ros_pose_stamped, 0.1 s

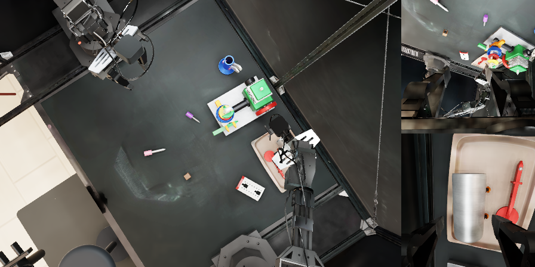R 335 -205 61, 14 0 -99, -99 -8 -14, 67. L 50 207 287, 11 -67 -74, 90 38 -20, 52. Camera 92 -31 1059, 2 3 -100, 84 -55 0
right_pose: {position: {x: 0.3354, y: -0.2046, z: 0.0614}, orientation: {x: -0.734, y: 0.675, z: -0.053, w: 0.046}}
right_gripper: {position: 0.0668}
left_pose: {position: {x: 0.0495, y: 0.2065, z: 0.2868}, orientation: {x: 0.486, y: 0.795, z: -0.273, w: 0.239}}
left_gripper: {position: 0.0521}

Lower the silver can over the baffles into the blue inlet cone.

right_pose: {position: {x: 0.3364, y: -0.2049, z: 0.0676}, orientation: {x: -0.733, y: 0.676, z: -0.053, w: 0.054}}
right_gripper: {position: 0.0672}
left_pose: {position: {x: 0.0406, y: 0.2378, z: 0.2157}, orientation: {x: 0.590, y: 0.743, z: -0.211, w: 0.234}}
left_gripper: {position: 0.0533}
